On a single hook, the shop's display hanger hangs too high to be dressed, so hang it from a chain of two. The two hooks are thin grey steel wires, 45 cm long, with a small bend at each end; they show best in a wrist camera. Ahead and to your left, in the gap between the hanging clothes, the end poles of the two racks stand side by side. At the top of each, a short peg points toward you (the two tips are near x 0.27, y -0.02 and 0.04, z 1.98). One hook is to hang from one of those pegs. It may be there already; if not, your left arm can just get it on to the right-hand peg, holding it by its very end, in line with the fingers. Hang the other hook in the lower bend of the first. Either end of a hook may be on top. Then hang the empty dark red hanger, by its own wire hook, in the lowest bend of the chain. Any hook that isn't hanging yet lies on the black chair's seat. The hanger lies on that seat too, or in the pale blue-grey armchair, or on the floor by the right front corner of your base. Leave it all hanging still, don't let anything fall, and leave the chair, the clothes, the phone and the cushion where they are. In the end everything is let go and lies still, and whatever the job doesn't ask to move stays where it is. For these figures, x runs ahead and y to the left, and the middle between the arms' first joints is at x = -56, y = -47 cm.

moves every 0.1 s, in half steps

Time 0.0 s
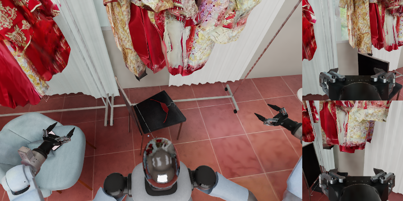C555 R645712382449528581584499553104e638735257 L389710359528526592596500471104e407726216

R491506503498500499460 L506496506505500497460
R483512507498502499460 L510492514511500497460
R458530514494502498460e485478470 L526482529525498493460
R439544520493502496460e479470462 L538472544535498490460e501536496
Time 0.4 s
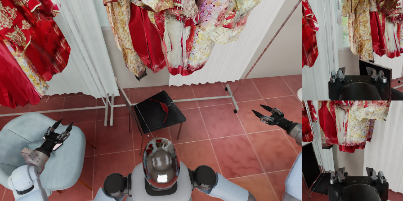C555 R642714384450529582585500552064e637734254 L390707362526516595596500473064e407730216

R413568529487504494460 L557468558546500488471e492550506
R395578533485504493471 L563466566553498486483
R380580535486502491486e485476476 L574464570556500482495
R377580536486502491500e487462483 L577462569556500482500
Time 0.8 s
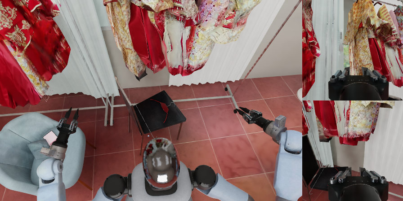C555 R622729392456539581588500547023e633731249 L401697377522472593597501478035e400741221

R380588535483502493500 L566468561547502486500
R378586534483502493500 L559476553540502488500
R378584534485502493500e516474528 L537484535526500490500
R374582533485502493500e522470543 L530496524515504492500
